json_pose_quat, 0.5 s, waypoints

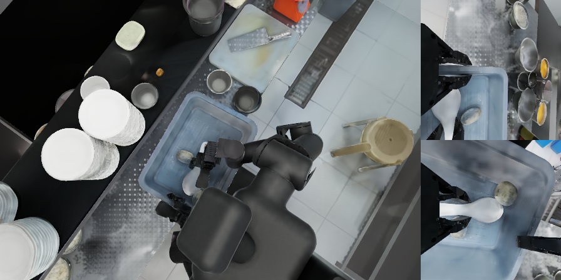R 216 -88 65, 11 30 -95, 92 32 21, 45. L 244 106 117, 58 5 -81, 9 -100 0, 30. Camera 149 -95 1260, 8 -12 -99, -83 -56 0
{"right": {"position": [0.216, -0.088, 0.065], "rotation": [0.039, -0.562, -0.811, -0.158], "gripper": 0.045}, "left": {"position": [0.244, 0.106, 0.117], "rotation": [0.015, -0.952, -0.042, -0.304], "gripper": 0.030}}

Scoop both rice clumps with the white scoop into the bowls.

{"right": {"position": [0.201, -0.072, 0.065], "rotation": [0.056, -0.557, -0.813, -0.160], "gripper": 0.000}, "left": {"rotation": [0.016, -0.952, -0.042, -0.304], "gripper": 0.000}}
